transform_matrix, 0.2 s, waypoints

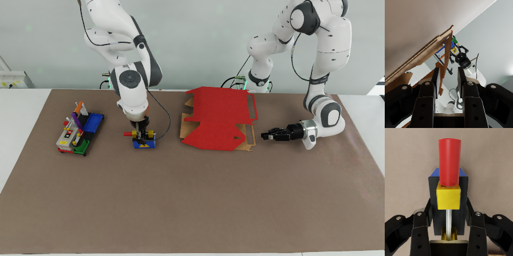R 487 -220 54, -1 0 -100, -100 -2 1, 47. L 476 328 52, 9 -99 -14, 78 -1 62, 26. Camera 1059 -56 891, -60 5 -80, 3 100 4
right matrix: 0.020 -1.000 -0.008 0.487 -1.000 -0.020 -0.004 -0.220 0.004 0.008 -1.000 0.054; gripper: 0.047
left matrix: 0.617 0.782 0.092 0.476 0.164 -0.014 -0.986 0.328 -0.770 0.623 -0.137 0.052; gripper: 0.026

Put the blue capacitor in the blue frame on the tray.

right matrix: 0.086 -0.996 -0.003 0.482 -0.996 -0.086 -0.005 -0.230 0.004 0.003 -1.000 0.087; gripper: 0.007
left gripper: 0.027
